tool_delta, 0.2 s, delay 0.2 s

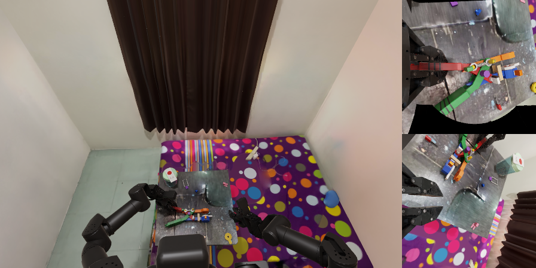R 213 1182 428, -33 76 56, 87 1 50, 21. L -137 1305 483, 49 86 -12, -22 -1 -98, 16. Camera 1335, 2 76 65, 100 -2 0

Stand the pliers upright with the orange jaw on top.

R500500500500500500499 L513498486514499515484
